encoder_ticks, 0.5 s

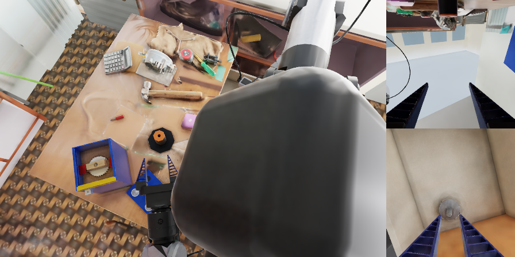R joints 7 -83 79 -95 55 25 70, 6 -498 -74, 29 -10 -95, -35 -94 0, 34. L joints -46 47 -98 -103 -108 45 121, 281 -74 185, 42 -91 0, 91 42 0, 75. Camera 131 17 889, 9 -31 -95, -96 -29 0
2123,1101,2951,971,2679,2329,2842,34,1529,2582,934,877,815,2562,3421,75

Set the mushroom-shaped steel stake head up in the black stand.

2115,1177,2945,1062,2705,2309,2857,30,1529,2582,934,877,815,2562,3421,75
